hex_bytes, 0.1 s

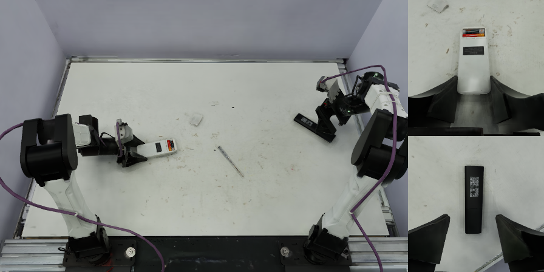R 411 864 582, -47 80 38, 63 0 78, 77. L -207 921 493, 93 32 21, 22 -1 -97, 54. Camera 939, 0 86 51, 100 0 0

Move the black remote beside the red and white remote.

7D47FC8318078097E7227800800800800800800DC1
